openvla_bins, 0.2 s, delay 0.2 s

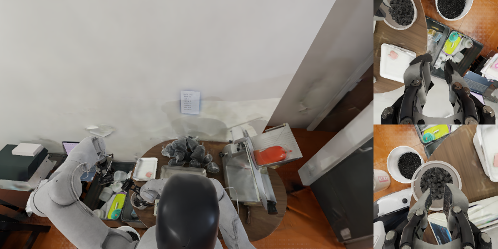R -306 439 1020, -52 40 75, 42 -65 63, 18. L -456 317 950, 8 85 53, -92 26 -28, 18. Camera 1214, 2 -69 -72

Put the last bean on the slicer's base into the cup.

150 113 112 128 128 128 41 128 128 128 128 128 128 41
